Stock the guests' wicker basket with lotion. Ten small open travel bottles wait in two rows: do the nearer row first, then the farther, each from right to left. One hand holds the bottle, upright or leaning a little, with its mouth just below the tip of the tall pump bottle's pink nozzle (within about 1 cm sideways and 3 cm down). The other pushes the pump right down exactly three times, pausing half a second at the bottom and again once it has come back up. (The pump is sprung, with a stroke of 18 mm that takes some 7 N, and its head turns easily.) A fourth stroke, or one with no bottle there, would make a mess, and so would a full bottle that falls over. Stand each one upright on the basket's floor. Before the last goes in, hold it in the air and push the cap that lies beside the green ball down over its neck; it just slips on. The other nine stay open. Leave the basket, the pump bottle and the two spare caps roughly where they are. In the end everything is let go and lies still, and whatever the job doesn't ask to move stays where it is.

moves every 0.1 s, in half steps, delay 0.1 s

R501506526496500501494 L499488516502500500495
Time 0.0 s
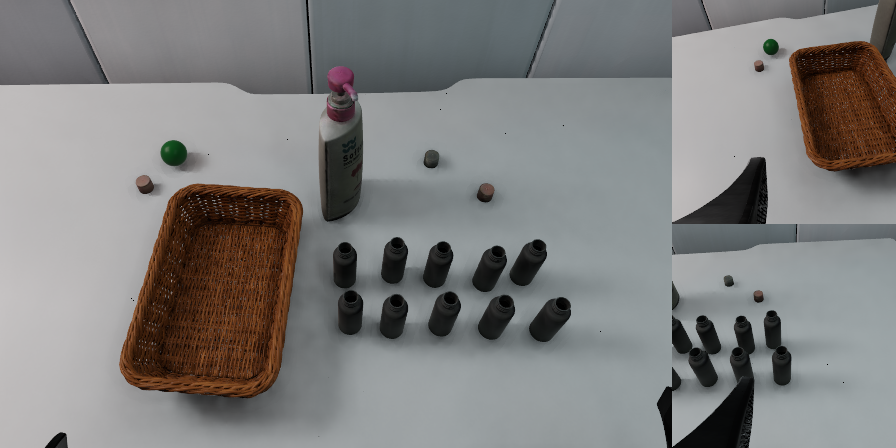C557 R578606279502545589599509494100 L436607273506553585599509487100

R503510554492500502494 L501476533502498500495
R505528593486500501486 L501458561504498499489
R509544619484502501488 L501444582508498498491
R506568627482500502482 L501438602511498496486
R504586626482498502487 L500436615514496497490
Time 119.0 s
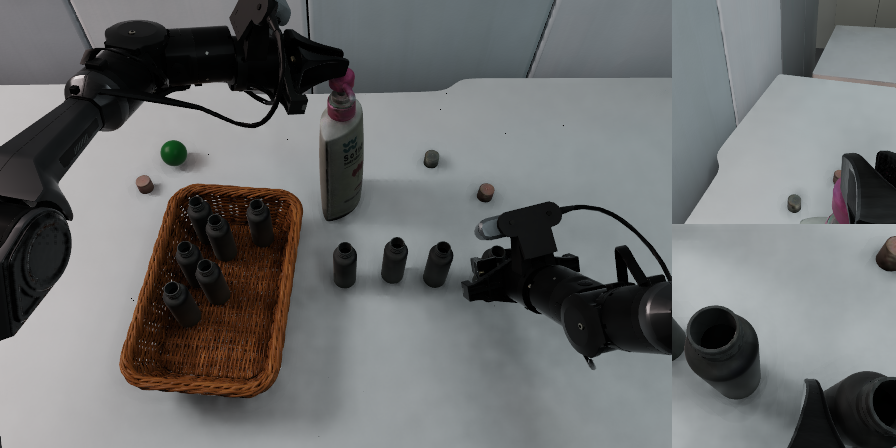C557 R553661341481571568596500528041 L503607376590528533535500406009

hold
hold
R500502498500500502482
R500502498500500502482
R502500500500500500491
R502500500500500500492
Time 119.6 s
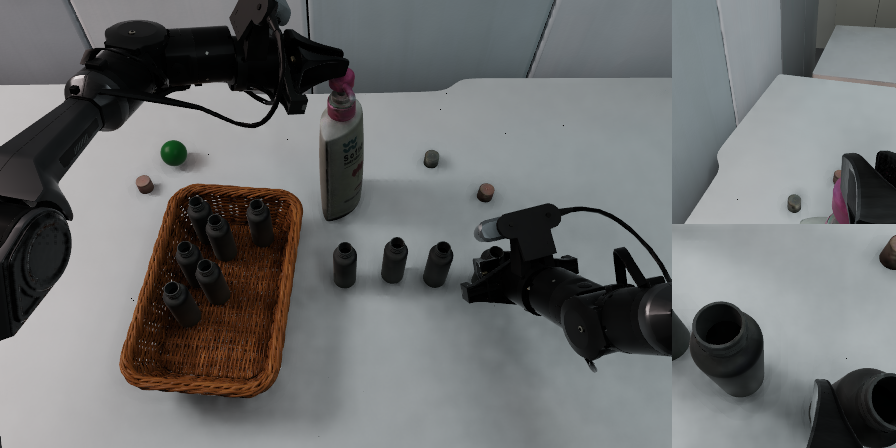C557 R553661341480571568596500528031 L503607376590528533535500406009

R502500500500500500493
R502500500500500500493
R500472500498502500490
R500444500496504503490
R493406506495504505490
R484380514496506509490
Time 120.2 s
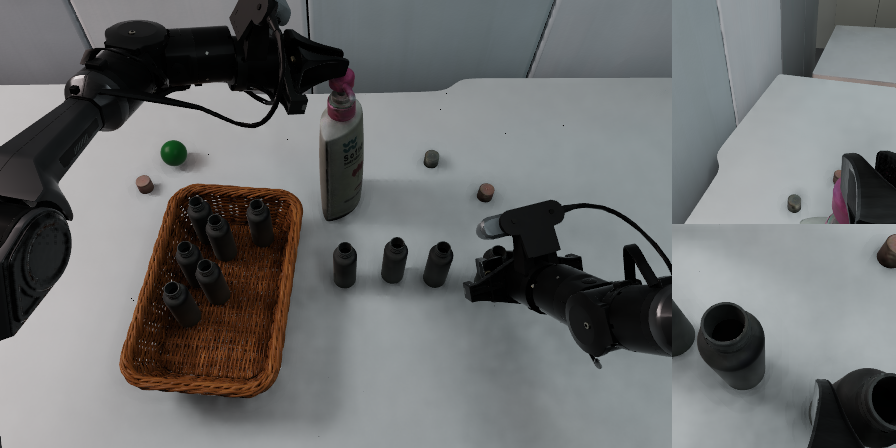C557 R553655340480573566596501528030 L503607376590528533535500406009

R465382520494498509490
R452394522492490510490
R421404533489468508490
R396404540490450510490
R373422547489434508490
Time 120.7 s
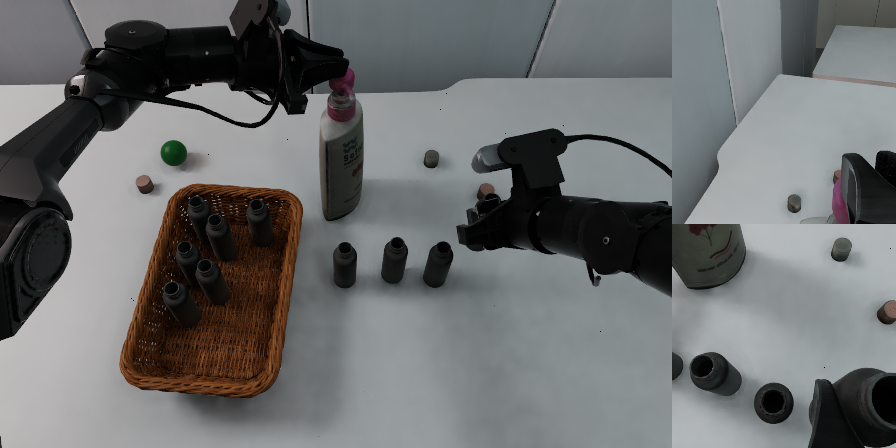C557 R542633347469575559592508538030 L503607376590528533535500406009

R363444547488428509490
R365472547489434506490
R369486546489442504490
R388488542493458504490
R408486538495472503490
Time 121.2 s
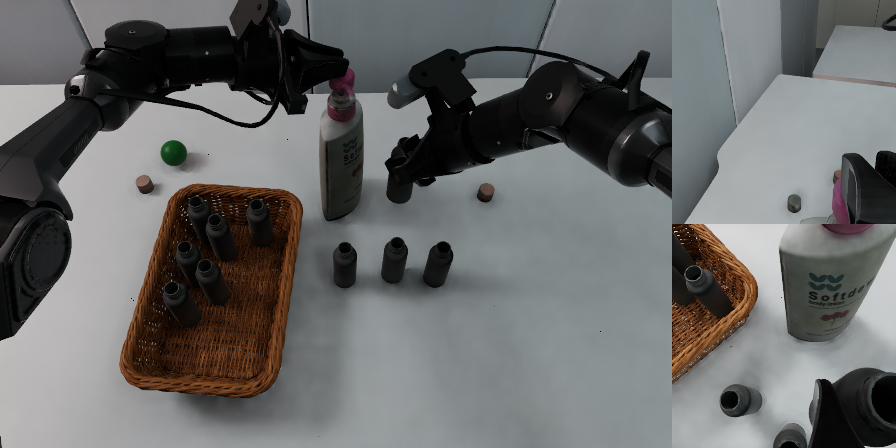C557 R515629359446577534569516571030 L503607376590528533535500406009

R429482531498484502490
R443480528500492502490
R464484516
R483486506
R494488499
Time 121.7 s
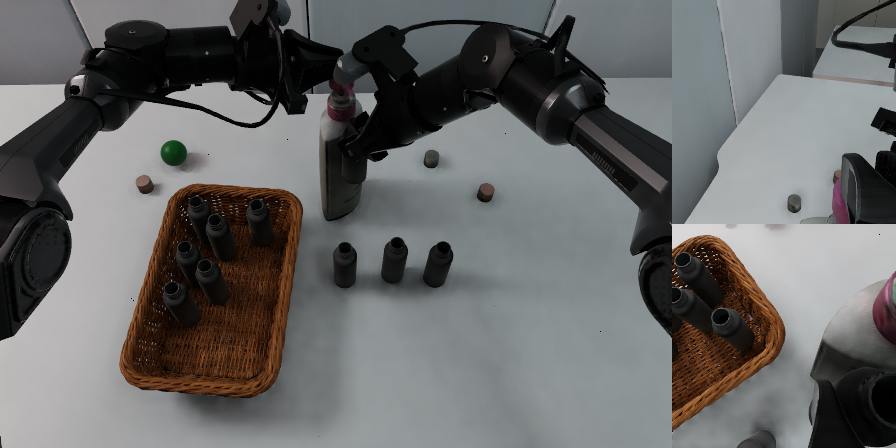C557 R505628364444577530564517575030 L503607376590528533535500406009

R496488499
R496486499
R496488499
R498492498
R498496498
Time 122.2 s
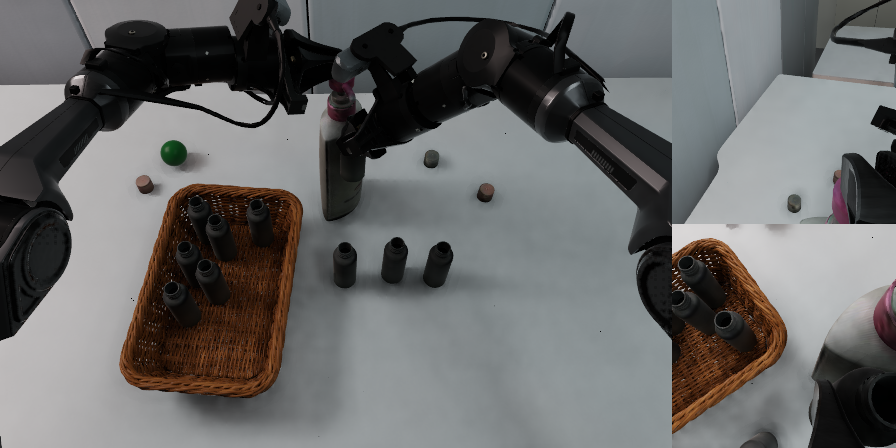C557 R505627364443577530563518575030 L503607376590528533535500406009

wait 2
L498534500495500503500
L496568501491500506500
L495594503488498509500
L493608506486498511500
L493628504482498514500
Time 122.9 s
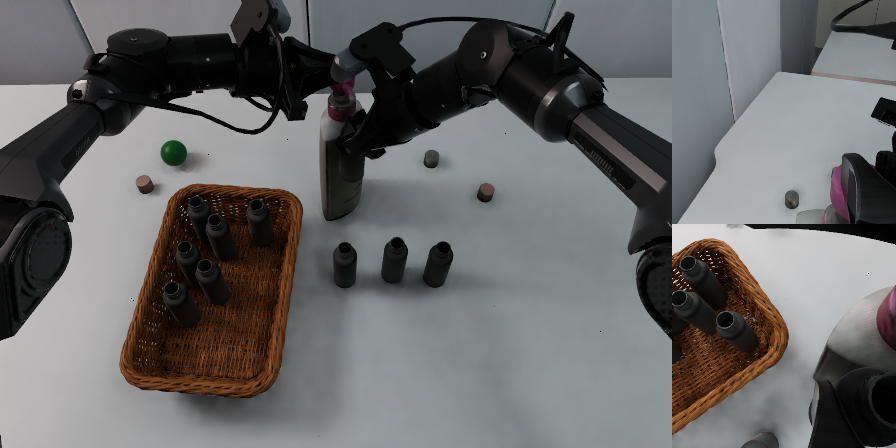C557 R505627364443577530563518575030 L503609375590527533535499406009

L491646504479498517500
L491646504479498517500
L491638504481498516500
L490628502483498516500
L490624502483498518500
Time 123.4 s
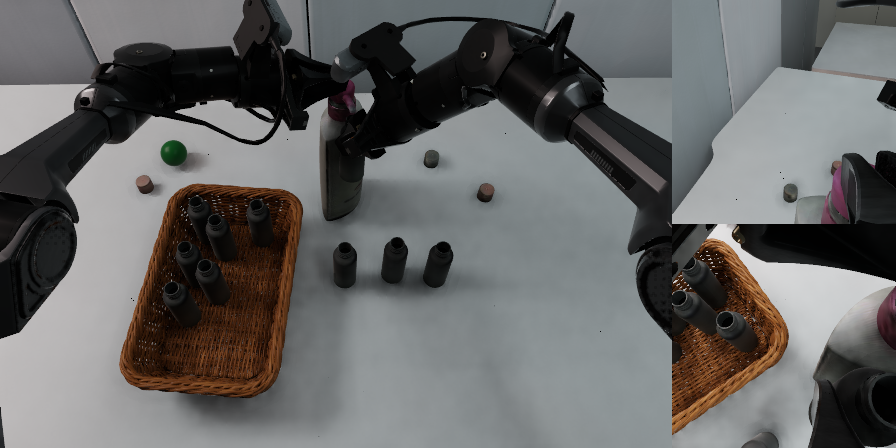C557 R505627364443577530563518575030 L503613376590528533535498406009

L490624502481498518500
L490624502481498518500
L490624502481498518500
L490624502481498518500
L494574501488500513500
L496524501495500507500
L498484500501500504500
L502440500506502501500
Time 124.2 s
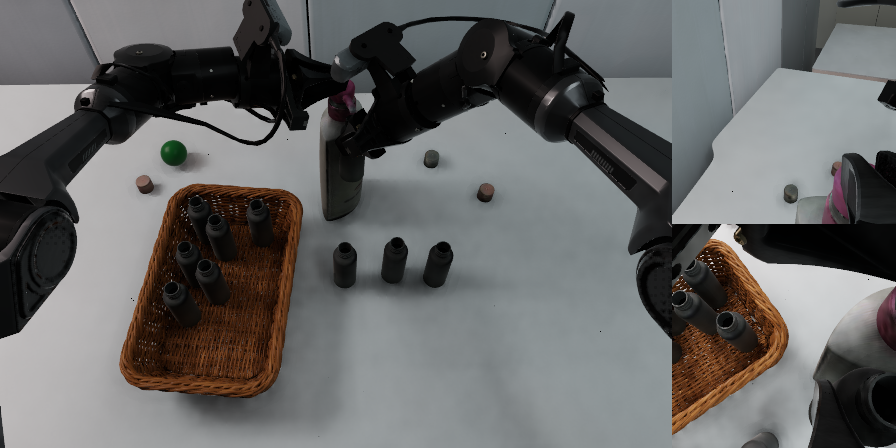C557 R505627364443577530563518575030 L503612376590528533535498407009

L502454502506502501500
L500486502
L500504502
hold
hold
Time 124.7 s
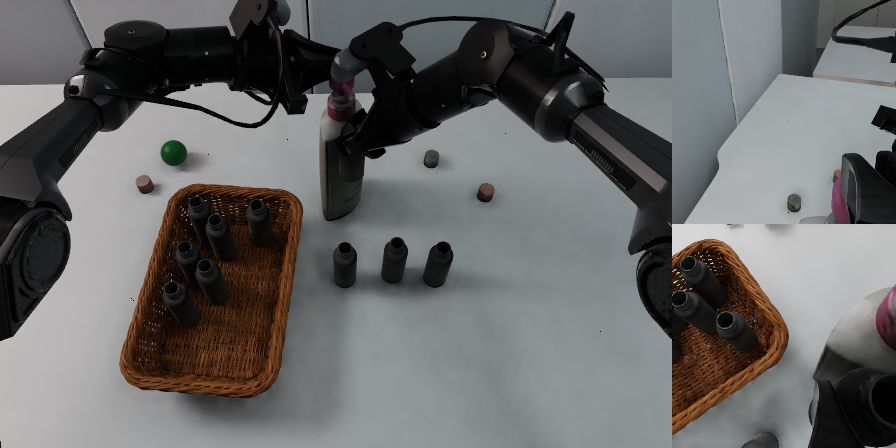C557 R505627364443577530563518575030 L503607376590528534535500406009

hold
L499534504496500503500
L496570503491498506500
L495596503488498509500
L494608501486498509500
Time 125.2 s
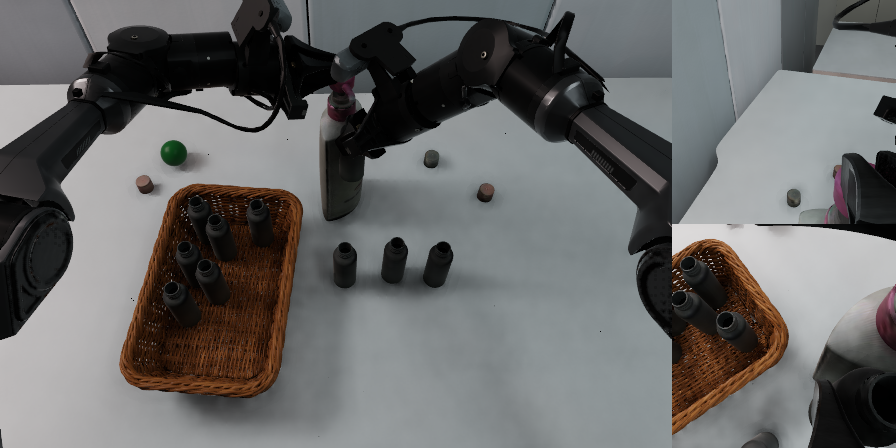C557 R505627364443577530563518575030 L503609376590528533535499406009

L492626502482498514500
L490646500479498517500
L490646500479498517500
L490638500479498517500
L490626500481498516500
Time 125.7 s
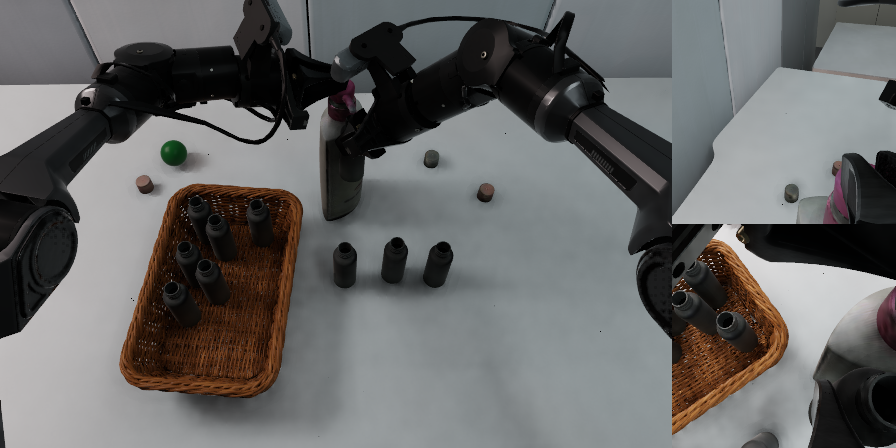C557 R505627364443577530563518575030 L503613376590528533535497406009

L490624500481498518500
L489624498481498518500
L489624498481498518500
L489626498481498518500
L490624500481498518500
L492574500488500513500
L496524499496500509500
L498484498501500504500
L502440498508502500500
L500454498506502501500
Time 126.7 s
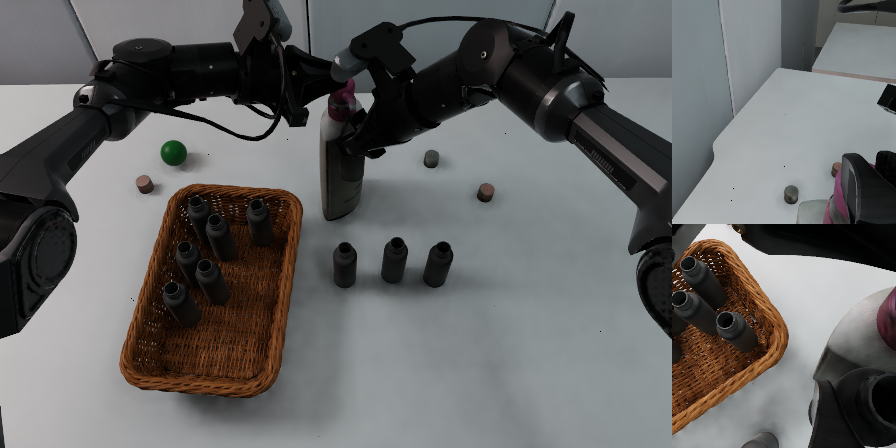C557 R505627364443577530563518575030 L503608376590527534535499406009

L500486498
hold
hold
hold
hold
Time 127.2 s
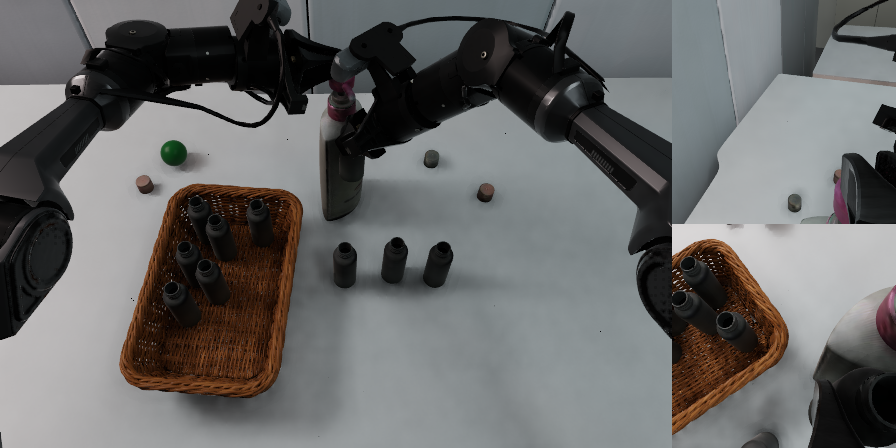C557 R505627364443577530563518575030 L503607376590528533535500406009

L498532500496498503500
L494566501491498506500
L494594501488498509500
L494608501484498510500
L492628502482498512500
L490646502479498517500
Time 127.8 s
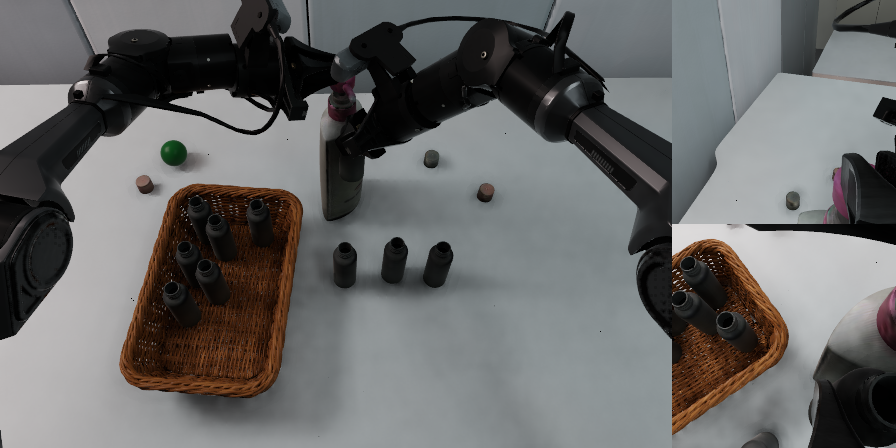C557 R505627364443577530563518575030 L503610376590527533535499406009

L490646500477498517500
L490636500479498517500
L490628500481498516500
L489624498481498516500
L489624498481498518500
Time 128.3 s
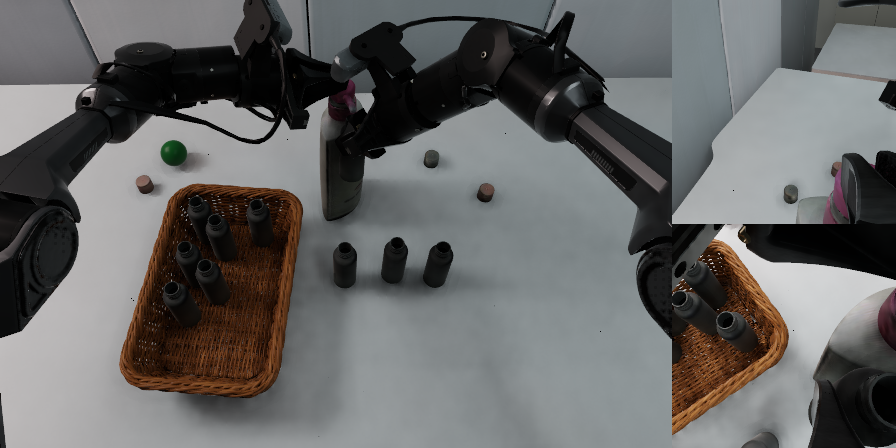C557 R505627364443577530563518575030 L503613376590527533535497406009

L489624498481498518500
L489624498481498518500
L489624498481498518500
L492574500488498513500
L496524499496500509500
L498482498501500504500
L500440498508500500500
L500454498506500499500
L500486498
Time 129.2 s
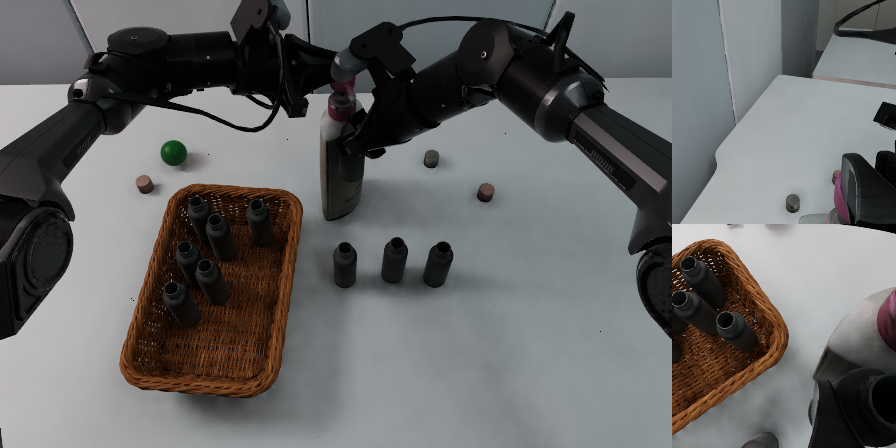C557 R505627364443577530563518575030 L503606376590527534535500406009

hold
hold
hold
R508504480
R514506458
R504514423502504500490
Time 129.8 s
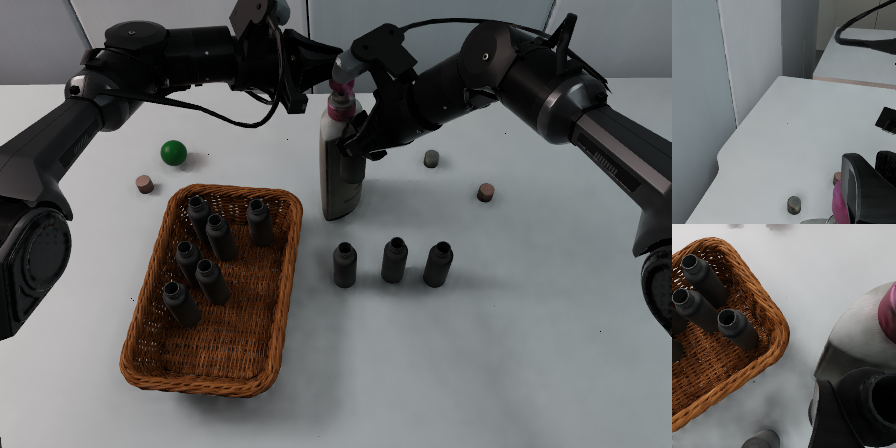C557 R506627361443577530564518575030 L503606376590527534535500406009

R489520400506508499490
R457524382510508500490
R435524377513508501490
R409526397516502501490
R393528418520498498490
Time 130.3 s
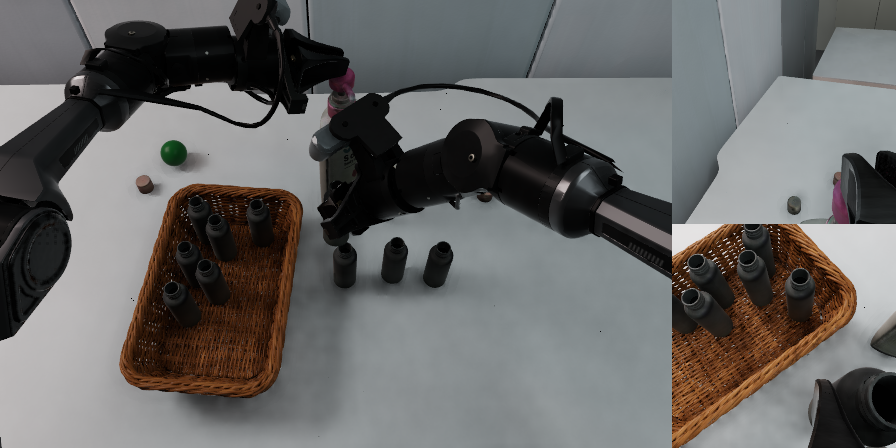C557 R496631337444575536566513574030 L503606376590527534535500406009

R379526481520496498490
R374526533520496500490
R387540567516498499490
R404548576514502499490
R438572554510502498490
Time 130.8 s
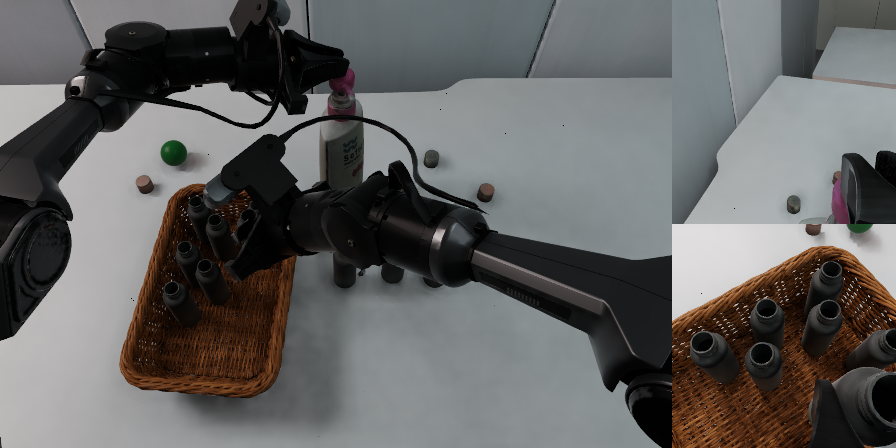C557 R471637340444571543564503577030 L503607376590527534535500406009

R466592534506502499490
R485590515
R493580508
R498568502
R498562502
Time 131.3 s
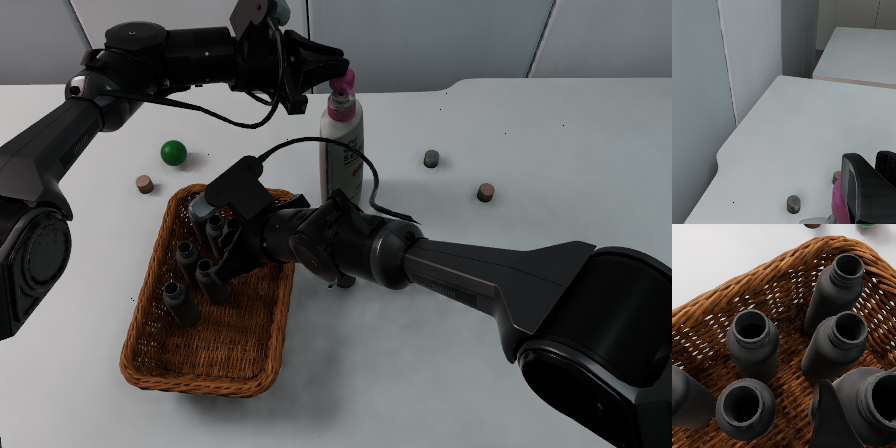C557 R467652344445570546565502576030 L503607376590527534535500406009

R500544502
R502528500
R502518500
R502514500
R502514500
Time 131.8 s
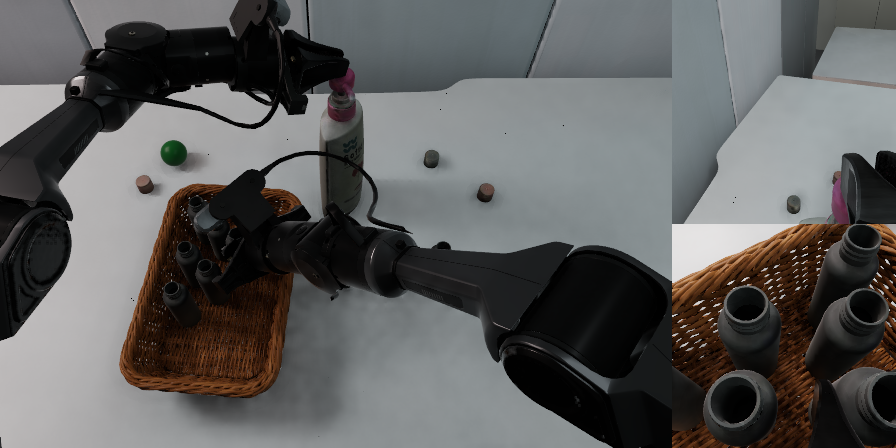C557 R467656344444569546565502576030 L503607376590527534535500406009

R502516500
R502514500
R502510500
R502504500
hold
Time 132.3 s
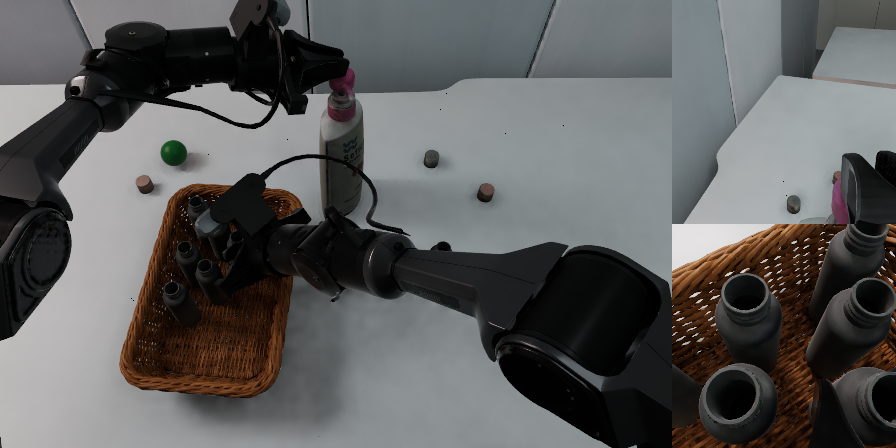C557 R467658344445570546565501576030 L503607376590527534535500406009

hold
hold
R500500502500500500514
R500498502500500500512
R500500500500500500506
hold
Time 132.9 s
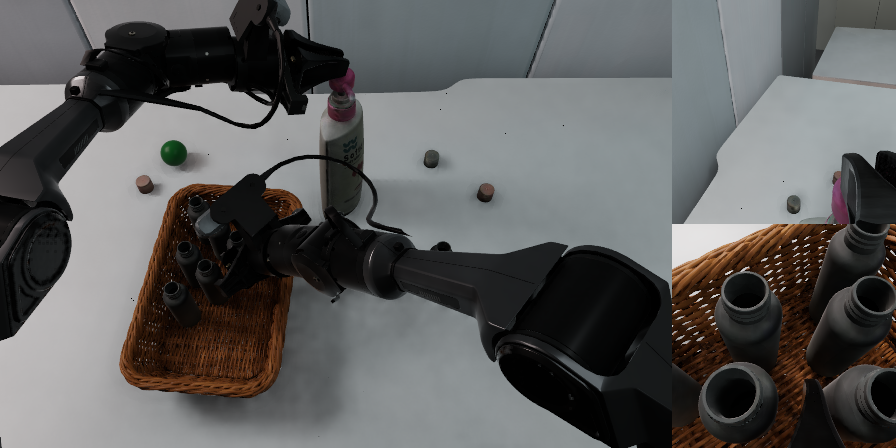C557 R467658344445570546565501576041 L503607376590527534535500406009

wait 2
R505472495
R511444492
R540422469
R565410451
R610436452500506498500
R643466462499514496500
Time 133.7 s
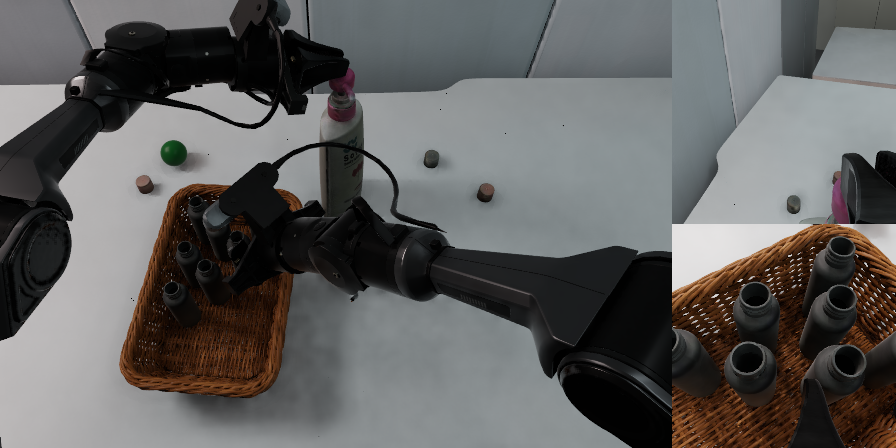C557 R476645337445569546565501576041 L503607376590527534535500406009

R669494485499522496500
R674504500500528500500
R673506508500532502500
R672506509502536502500
R663504508502536502500
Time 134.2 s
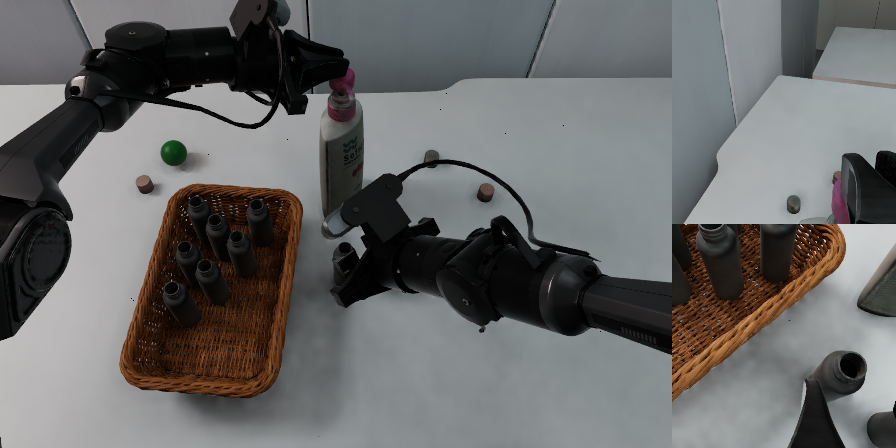C557 R513646335457572555579501562041 L503607376590527534535500406009

R657504508502536500500
R622502505502530500500
R593500505502524500500
R550498504502514502500
R523496503502506502500
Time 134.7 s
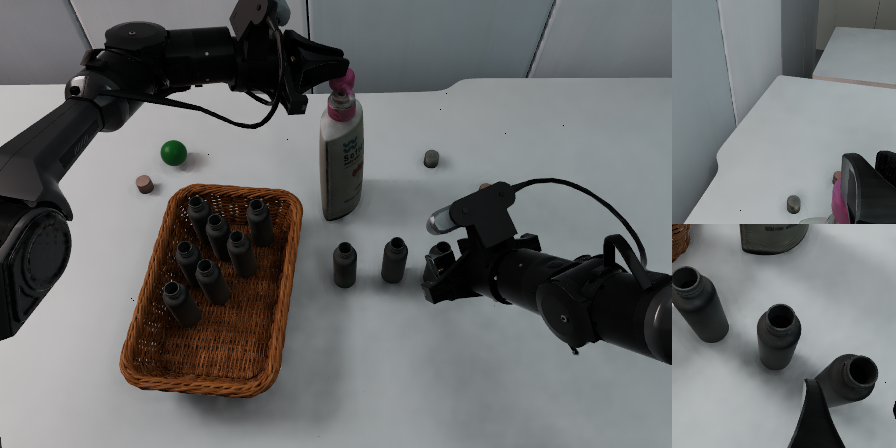C557 R537647336469572562590500544041 L503607376590527534535500406009

R508494500
R504494501
R504494499
R504496499
R502496500
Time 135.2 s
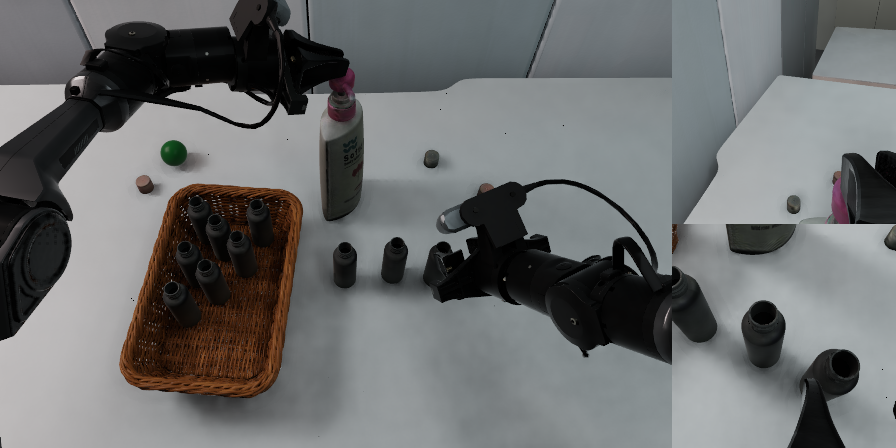C557 R538647336469571563590500544041 L503607376590527534535500406009

hold
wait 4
R493522516
R486544532
R484560538
R486560538
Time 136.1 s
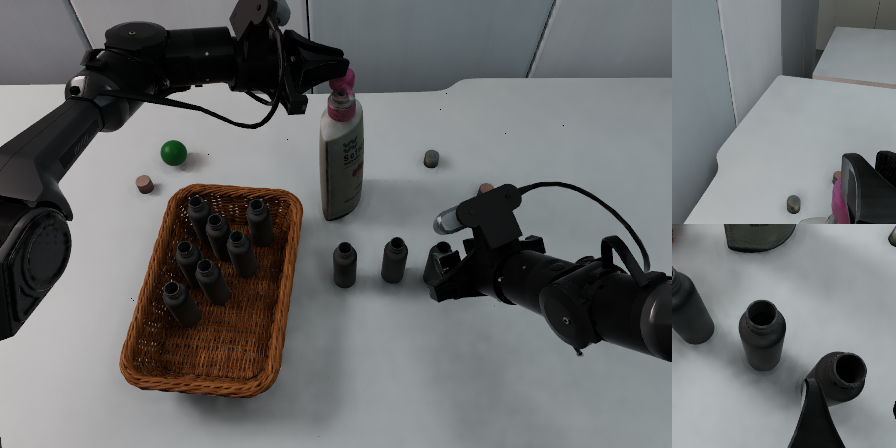C557 R537652338469572563590501544041 L503607376590527534535500406009

R490552529
R492546520
R495530513
R498514509
R499506506
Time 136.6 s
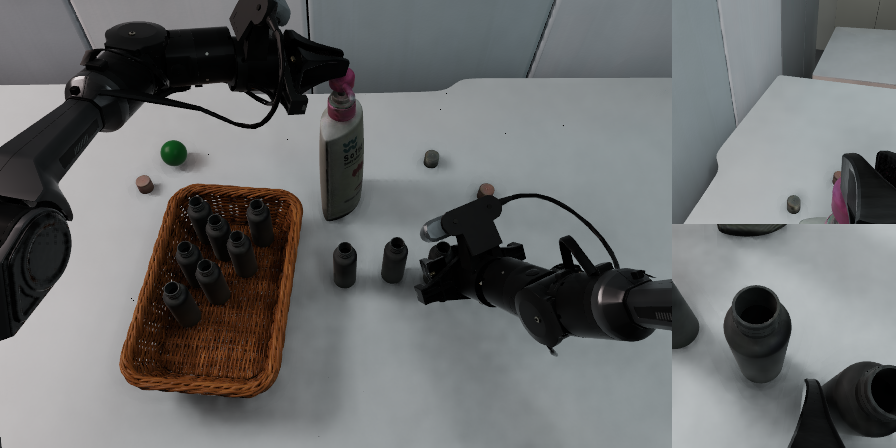C557 R535660341469571563590501544041 L503607376590527534535500406009

R499506504
R499506504
R501506504
R499504504
R499500504
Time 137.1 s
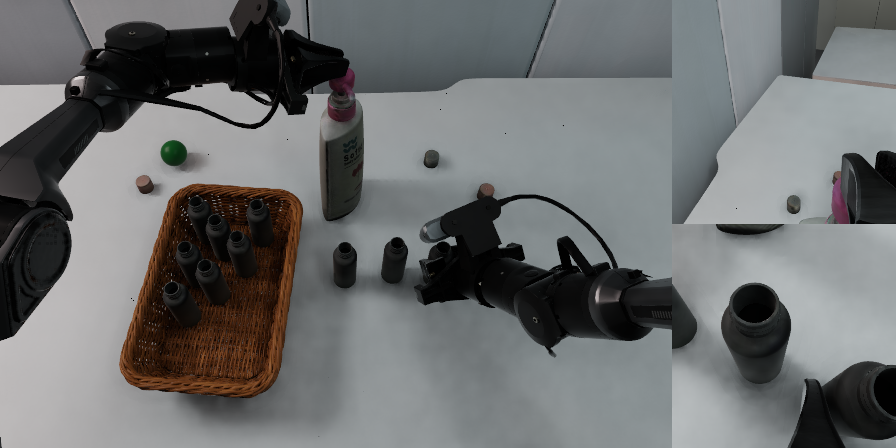C557 R536661342469571563590501544041 L503607376590527534535500406009

hold
hold
hold
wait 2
R500500500500502500482
R500500500500502500482
